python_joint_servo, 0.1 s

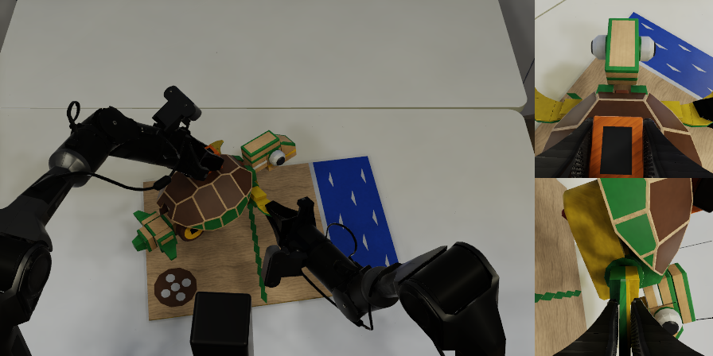R joints 39 112 -38 1 -58 -73, 358 -8 137, 75 63 -18, 32 -11 94, 5. L joints -13 100 -79 -45 47 57, 413 100 209, 36 -62 -69, -75 -64 18, 28. Camera -239 -34 1082, 58 3 -82, 6 -100 0
right.servo_j([0.678, 1.950, -0.663, 0.010, -1.017, -1.281])
right.gripper.move(0.005)
left.servo_j([-0.229, 1.754, -1.376, -0.789, 0.821, 0.999])
left.gripper.move(0.028)

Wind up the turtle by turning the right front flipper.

right.servo_j([0.692, 1.952, -0.664, 0.029, -1.028, -1.754])
right.gripper.move(0.000)
left.gripper.move(0.000)
